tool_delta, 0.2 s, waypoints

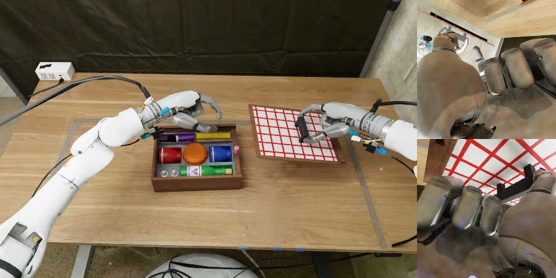R 285 697 545, -55 83 -1, 2 0 -100, 66, tips -72 -126 229, -71 -209 229, -31 -147 129, -10 -149 125, 9 -156 118. L 21 650 535, 75 63 -20, 32 -8 94, 30, tips -52 144 218, -50 184 219, -20 149 122, 1 151 118, 20 157 110. Camera 889, 0 80 59, 100 0 0

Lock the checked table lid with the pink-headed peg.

R546489506501515500456t500500500i500500500m500500500l500500500 L525515542507517504503m500500500
